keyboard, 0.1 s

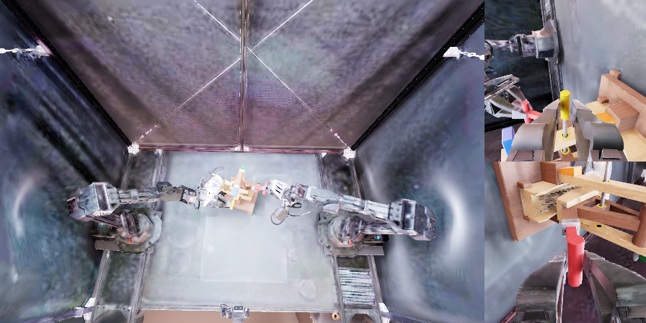R 114 946 315, -65 70 29, -68 -71 19, 13. L -41 987 254, 93 36 -8, -36 93 10, 10. Camera 1142, 1 91 42, 100 -1 0

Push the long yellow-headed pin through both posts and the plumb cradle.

R> z17 L> x10
